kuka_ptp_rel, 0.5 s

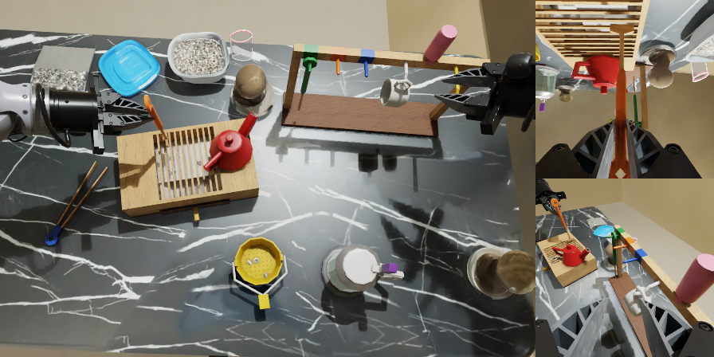R joints 13 -19 -26 -72 68 6 60, 509 -301 292, 40 71 -58, 87 -50 0, 31. L joints 2 -31 31 -69 103 20 61, 481 195 208, 19 -89 -42, 98 21 0, 10. Camera 164 3 854, 30 -3 -95, 3 -100 4

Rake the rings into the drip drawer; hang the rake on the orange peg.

R: GRIP(32.1)
L: PTP_REL {A1 1.51, A2 -0.42, A3 0.20, A4 0.52, A5 -0.01, A6 1.39, A7 -1.09}
L: GRIP(0.0)
